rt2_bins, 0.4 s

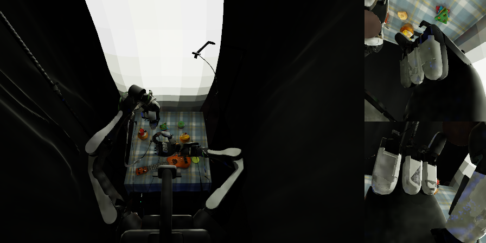R 407 59 206, 64 42 65, 22 -90 36, 36, tips 41 105 71, 45 47 83, 26 79 3, 39 82 -12, 57 74 -22. L 443 79 253, -70 -38 -61, 69 -10 -72, 54, tips 21 -113 82, 23 -37 89, 19 -76 14, 35 -76 4, 52 -75 -7. Camera -110 -32 1122, 55 -4 -83, -4 -100 2

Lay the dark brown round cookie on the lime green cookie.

0 133 125 130 134 165 123 196 128 128 128 128 128 128 128 128 128 128 128 128 128 128 128 128 128 128 128 128 128 91 128 128 128 128 128 128 128 128 128 128 128 128 128 128 128
